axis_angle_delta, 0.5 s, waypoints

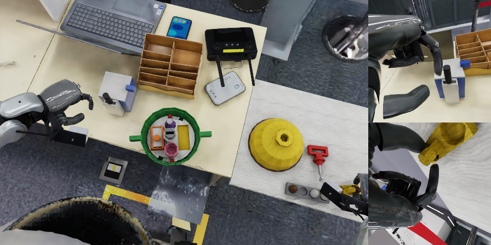R 365 -605 30, 2 -21 -98, 100 8 0, 26, tips 66 129 78, 21 155 113, 8 114 53, -11 115 52, -33 111 53. L 345 254 209, 6 -35 -94, -80 54 -25, 23, tips 45 -113 92, 15 -138 114, -6 -101 57, -21 -103 55, -45 -99 55. Camera 157 -85 1002, 28 7 -96, 26 -97 0

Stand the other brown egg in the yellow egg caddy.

right position: -1.4 4.0 4.9; rotation: -0.73 -0.20 0.66 4.7; gripper: 4.0; thumb: 0.2 -0.3 0.4; index: 0.0 0.6 0.1
left rotation: -0.44 0.84 -0.32 0.1; gripper: 2.7; thumb: 0.0 -0.1 -0.1
